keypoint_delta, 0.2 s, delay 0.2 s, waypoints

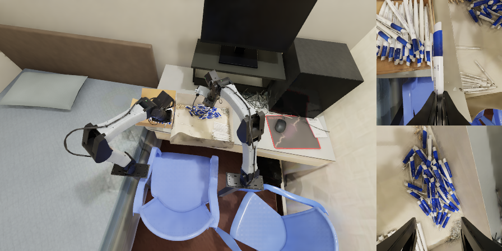R 137 787 601, -13 94 30, 44 -22 87, 50. L -108 781 476, 19 92 34, 98 -14 -17, 9. Camera 1210, 2 87 48, 100 -2 0

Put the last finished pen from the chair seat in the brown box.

R500500500498500496503499503 L464505548476497519492494511
